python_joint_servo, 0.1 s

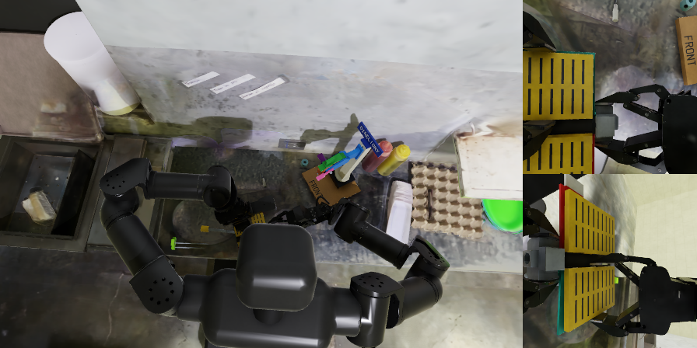R joints -27 -55 68 -115 -29 3 51, 229 -10 148, -34 84 -42, 94 34 -7, 48. L joints -81 46 -100 -130 115 63 38, 252 76 164, 3 -23 -97, -94 -34 5, 81. Camera 37 29 1284, 34 2 -94, 8 -100 1
right.servo_j([-0.467, -0.960, 1.189, -2.005, -0.506, 0.059, 0.893])
right.gripper.move(0.048)
left.servo_j([-1.417, 0.801, -1.739, -2.277, 2.014, 1.103, 0.658])
left.gripper.move(0.081)

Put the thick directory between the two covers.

right.gripper.move(0.003)
left.servo_j([-1.416, 0.800, -1.740, -2.277, 2.014, 1.103, 0.658])
left.gripper.move(0.071)
